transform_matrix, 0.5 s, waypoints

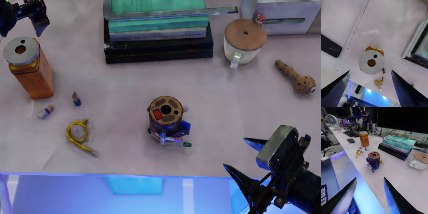R 192 -132 160, 62 71 -34, 76 -65 1, 60. L 429 304 182, 23 13 -96, 48 -88 0, 86. Camera 6 3 682, 48 1 -88, 0 -100 -1
right matrix: 0.212 0.757 0.618 0.192 0.261 -0.653 0.711 -0.132 0.942 0.010 -0.336 0.160; gripper: 0.060
left matrix: 0.844 0.482 0.233 0.429 0.466 -0.876 0.125 0.304 0.265 0.003 -0.964 0.182; gripper: 0.086

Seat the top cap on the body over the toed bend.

right matrix: 0.210 0.758 0.618 0.192 0.261 -0.652 0.712 -0.131 0.942 0.011 -0.335 0.160
left matrix: 0.843 0.485 0.231 0.441 0.467 -0.874 0.130 0.308 0.266 -0.002 -0.964 0.149; gripper: 0.087
